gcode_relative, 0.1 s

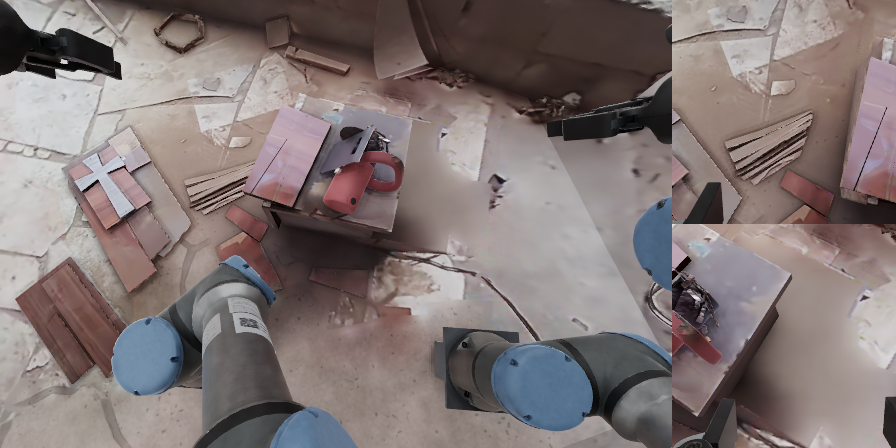R 369 -316 354, 44 30 -85, 39 -91 -12, 76. L 373 369 412, 46 0 -89, 2 -100 1, 88. Camera 66 0 758, 30 4 -95, 7 -100 -2

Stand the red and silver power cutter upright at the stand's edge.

T1 G91 G1 X-0.2 Y9.5 Z-19.7 A1.3 B-1.1 C3.6 S64.0
